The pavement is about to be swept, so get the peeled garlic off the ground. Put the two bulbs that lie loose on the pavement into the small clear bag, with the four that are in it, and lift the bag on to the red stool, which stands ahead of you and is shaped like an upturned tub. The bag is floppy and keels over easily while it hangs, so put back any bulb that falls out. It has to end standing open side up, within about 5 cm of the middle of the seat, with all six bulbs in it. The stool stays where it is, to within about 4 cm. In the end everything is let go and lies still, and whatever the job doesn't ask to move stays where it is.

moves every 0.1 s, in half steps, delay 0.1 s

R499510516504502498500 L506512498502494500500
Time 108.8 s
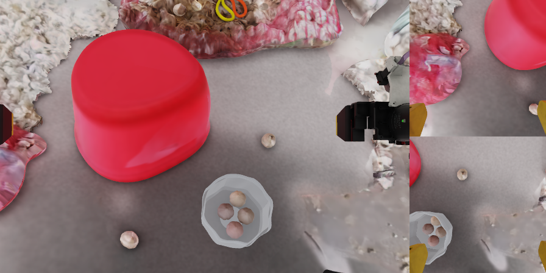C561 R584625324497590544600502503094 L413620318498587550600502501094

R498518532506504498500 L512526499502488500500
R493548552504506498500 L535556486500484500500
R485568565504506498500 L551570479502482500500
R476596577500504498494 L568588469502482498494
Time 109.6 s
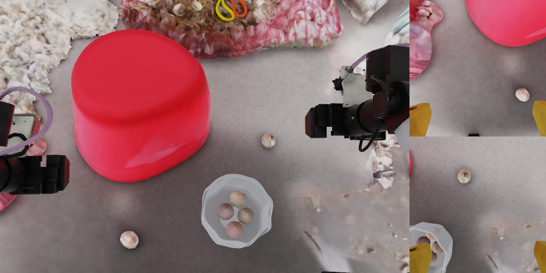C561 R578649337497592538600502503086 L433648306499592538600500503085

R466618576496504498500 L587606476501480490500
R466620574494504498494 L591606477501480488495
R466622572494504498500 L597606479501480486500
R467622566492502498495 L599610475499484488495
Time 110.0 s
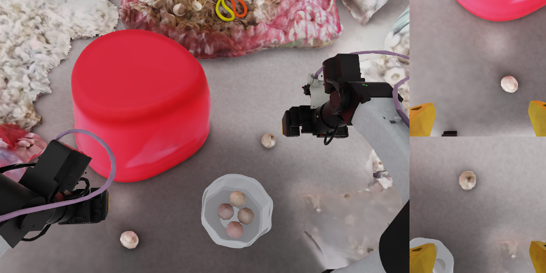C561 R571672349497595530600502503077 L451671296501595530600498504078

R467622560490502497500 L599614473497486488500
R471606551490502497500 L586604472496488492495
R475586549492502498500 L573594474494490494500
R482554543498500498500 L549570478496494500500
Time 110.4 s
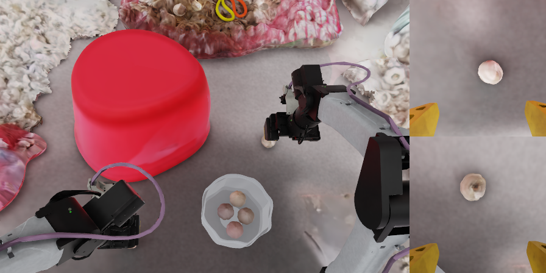C561 R567691354498598521600501504075 L462688289501597522600498503072

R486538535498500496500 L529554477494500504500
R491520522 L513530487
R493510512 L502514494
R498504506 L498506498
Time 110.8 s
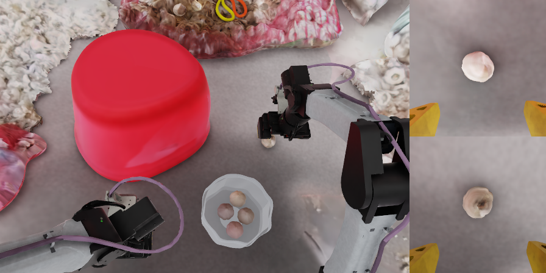C561 R565697359499598519600501504075 L467697286500598519600500502072

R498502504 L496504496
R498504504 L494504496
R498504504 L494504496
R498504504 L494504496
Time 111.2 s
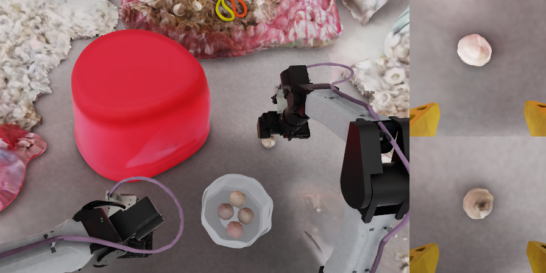C561 R565697359499598520600500504075 L468697286500598520600499503072

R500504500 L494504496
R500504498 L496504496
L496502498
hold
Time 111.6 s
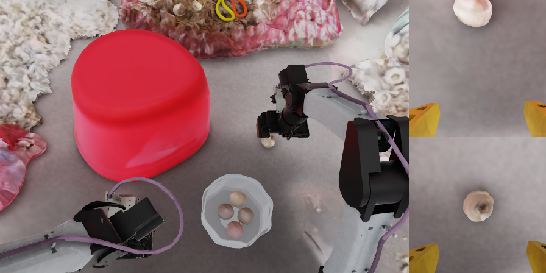C561 R565697360500598520600499503075 L467697286499598519600500503072

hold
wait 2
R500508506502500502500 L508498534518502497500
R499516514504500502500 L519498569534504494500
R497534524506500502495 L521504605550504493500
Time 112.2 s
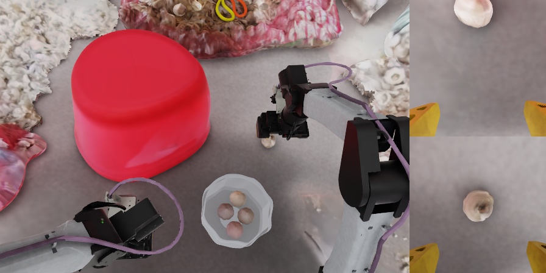C561 R565698360500598519600499504075 L468698287500598521600500503072

R496548530508500502495 L521506629561504491500
R496560532508500502494 L516522627556502493500
R496564530508500502500 L516532619548502492500
R497560524506500502492 L511548595532502494495
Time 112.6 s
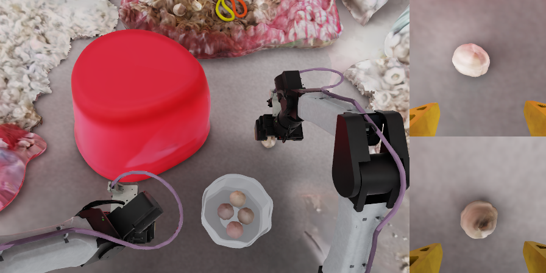C561 R564706362500598519600499504068 L468703300500592540600499503072

R499552520504500502494 L508558577520502495495
R499538512502500502493 L501552552510502499492
R499528510502500502495 L496542536504500502492
R499512510504500502492 L501518526506502500492
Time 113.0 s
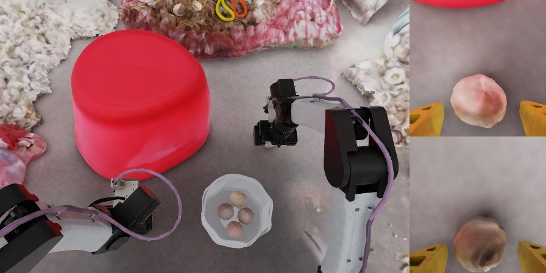C561 R564716363500598518600499504058 L465715307497590543600502504062

R499502512504500502492 L507502524508502496492
R499498512504500502492 L513492525508502494492
R499498510504500502492 L511492523508502496492
R500500506504500502492 L509492518506502496492
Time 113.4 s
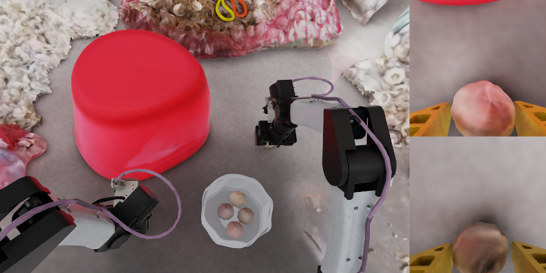C561 R564716364500598518600499504047 L464717308496590543600502504050

R502502504502500500492 L509492518506502496492
R504502502502500500492 L507494516506500498492
R504502502502500500492 L507494514506500496492
R502502502502500500492 L507494514506500496492
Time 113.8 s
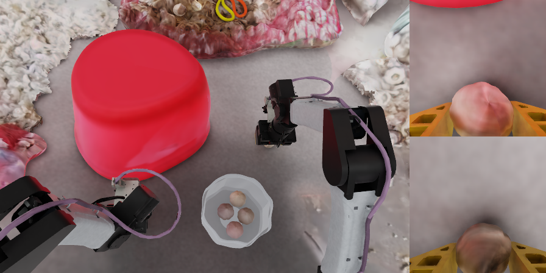C561 R564716364499598519600500504039 L465717308497590543600502503044

R500502502502500500495 L505494514506500496495
R500502502502500500506 L507494514506498496506
L507494514506498496500
R502502494 L505494512506498496500
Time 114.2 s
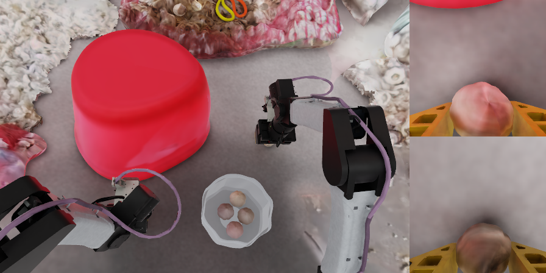C561 R563716365499598521600500504039 L465717308497590543600502502044

R503502490 L505494512506498496500
R501502490 L505494512
R501502490 L507494512
R501502490 L505494512
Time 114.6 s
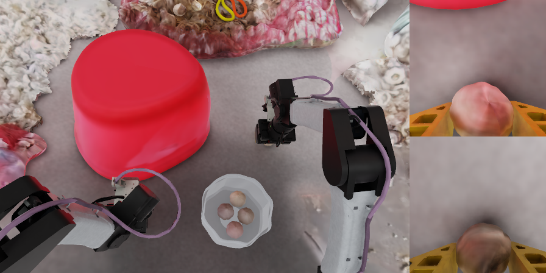C561 R563716365499598521600500504039 L465717308497590543600502502044

R503502490 L505494510
R503502490 L506496508
R503502490 L498502492
R500502492 L491508480492502508500
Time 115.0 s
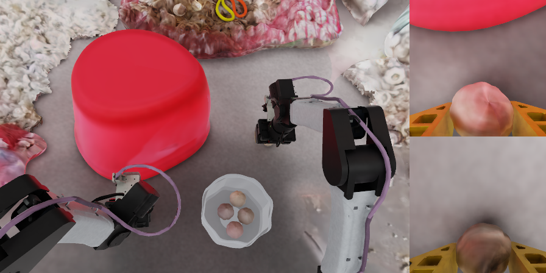C561 R563716365499598521600500504039 L467715313500587549600497504044

R500502492 L489510477490502507500
R500500494 L489510479490502507500
R500502494 L493508484492502506500
R500502494 L497504490
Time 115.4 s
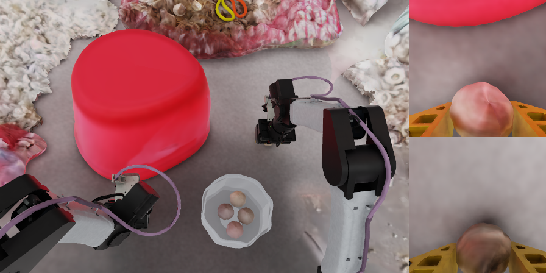C561 R563716365499598521600500504039 L465716311498588547600500504044

R500502494 L500502494
R502500496
R502502494 L504500500
R500502496 L504500500
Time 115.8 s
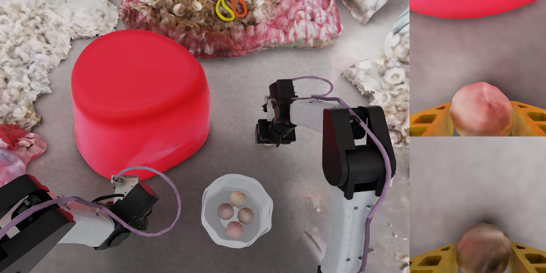C561 R563716365499598521600500504039 L465716310497589545600502504044

R500502496 L504500500
R500500496 L504500500
R502502496 L504500500
R500500496
R500500496
R500500496
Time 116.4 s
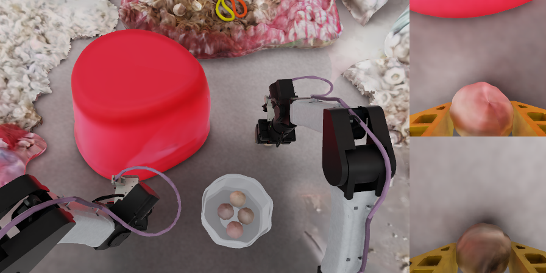C561 R563716365499598521600500504039 L465716310497589545600501503044

R500500496
R503492488494500500500 L495486486494496508500
R505482480492500500500 L488472469485492515500
R508460470490498499500 L506432468485490517500
R508436464490498499500 L521394473487486515500
R510402470496498502500 L557372485492482508500
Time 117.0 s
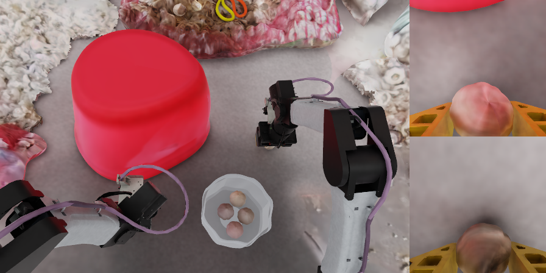C561 R564716360500599514600500504039 L469711308495591540600505503044

R508370492508498504500 L575372488492476504500
R512352507518496507500 L595400485486470501500
R514350507521496511500 L607426483480466499500
R520374495521496513500 L617470482472464499500
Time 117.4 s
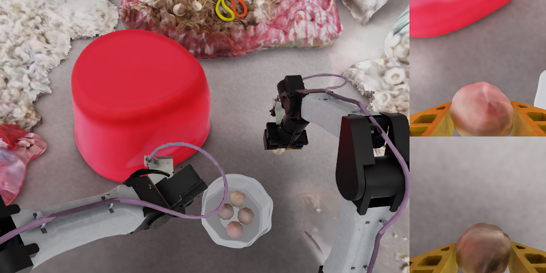C561 R567702352501600507600499504039 L491689310500591540600497508044

R523396485521496517500 L623494480468462496500
R523428481519496517500 L615506482470466496500
R521444489519496515500 L611508486472470495500
R514458505521498513500 L584506494480478495500
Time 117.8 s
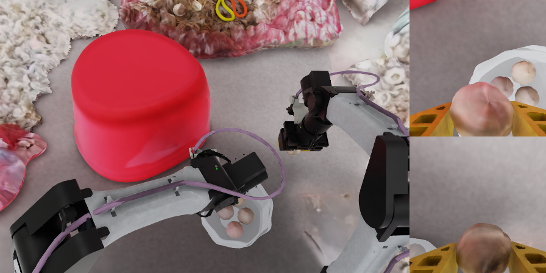C561 R572690344496600507600504503039 L518686312503595531597490521044

R509464514522498509500 L564504501488484495500
R502466530524498507500 L522506497492490502500
R498466540526496505500 L496508494494492506500
R494464546526496505500 L482510491494494508500
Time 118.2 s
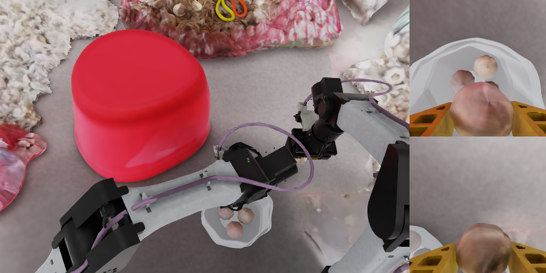C561 R575690339494600505600506502039 L531685313507596527595486527044

R494464548526498505500 L482508491496494508500
R493464550528498505500 L484508493496494508500
R493464550528498505500 L486508493496496506500
R496466546524498505500 L490508495496496506500
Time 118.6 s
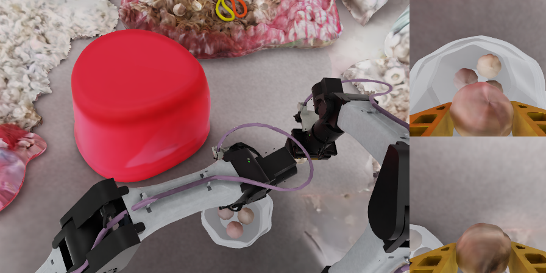C561 R575689339493600507600507502039 L530685312505596526595487528044

R498476538520498503500 L492506498
R501486528512500503500 L496504500
R501492522508500500500
R501494514
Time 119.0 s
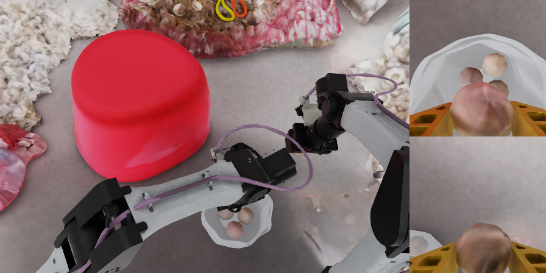C561 R574686343491599514600509504039 L529687312502597525595490529044

R500496508
R500502500
R500502496
R500504496
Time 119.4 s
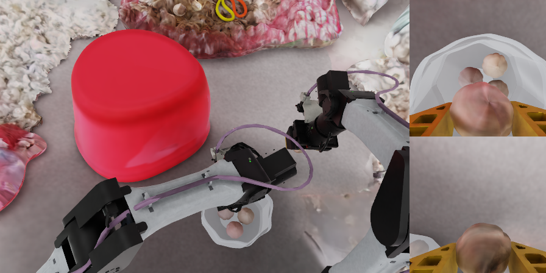C561 R574685344491598516600509504039 L529686312503597525595490530044

R500502496
R500502496
R500502496
R500502496
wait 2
R500502498
R500502498 L510512508504502496500
L521526517507502490500
L523560525507502490500
L517592527504502494500
L503612524500502500500
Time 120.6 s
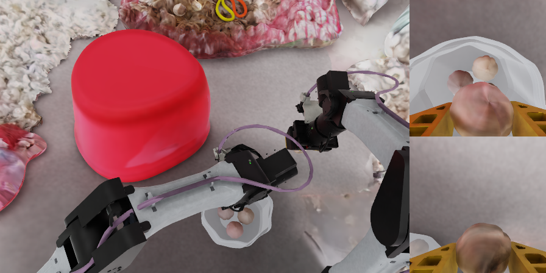C561 R574685344491598516600509504039 L532690314507596527594485529044

L493614524500502502500
L487588515498500504500
L484562507498500506500
L490532503500502502514
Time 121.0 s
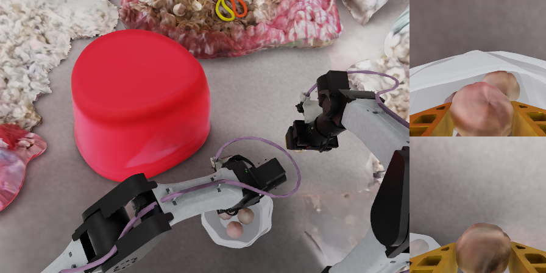C561 R574685344491598516600509504039 L531708316503597525595489530044

L492516502500502502511
L490510501500502502506
L490508501
L490508501
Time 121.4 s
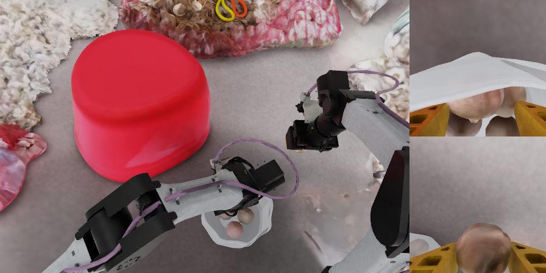C561 R574685344491598516600508504039 L531709316504597525595489530055

L490508499
R489502489502506498500 L476490491498500508500
R479502479504510496500 L465470480493500514500
R455502448506514496500 L479420483500502508500
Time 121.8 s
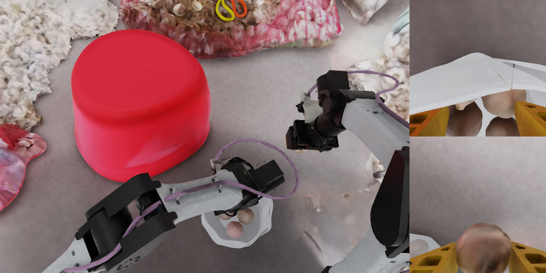C561 R574686344492598516600507502039 L531709316504597525595489529055

R430496422508514494500 L491372488504506502500
R411486403510516495500 L490340495527520483500
R405486399512518493500 L492320508550532464500
R407492393512520493500 L442356493562542465500
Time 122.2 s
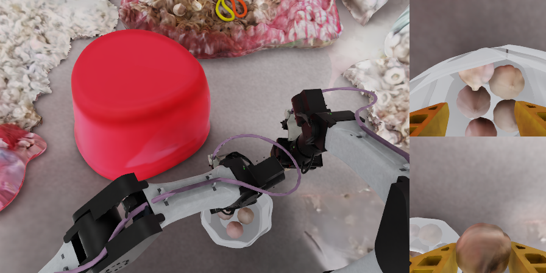C561 R562686330495599516600505501039 L526698314504596527596489525055

R411498391512522493500 L415400486568548467500
R403500401516516497500 L399450479559544477495
R394498413520512503500 L399470479549540482495
R408536449520506507500 L428472488537526484500
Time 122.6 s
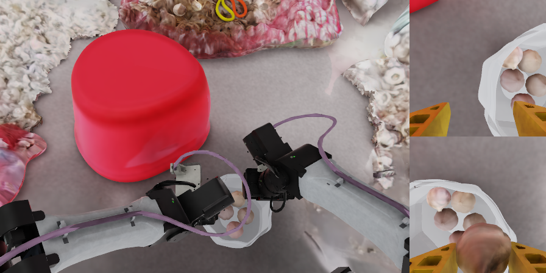C561 R543685312498598521600501502039 L505689305520588544598478499052

R427572484519502511500 L442474493527514487500
R469604510514504507500 L480470505519506489500
R493614520508502500500 L499472510514504491500
R508592508504502496500 L511472517512502491500
